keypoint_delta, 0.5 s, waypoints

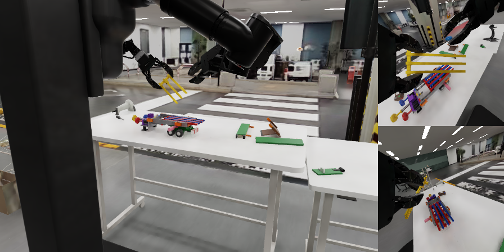R 14 119 1245, -56 47 68, 10 85 -51, 26. L -110 148 1319, 65 71 27, -71 70 -13, 69. Camera 412, 0 27 96, 100 0 0

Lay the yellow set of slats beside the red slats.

R500500500499496502500504497 L515521548470504443410591483
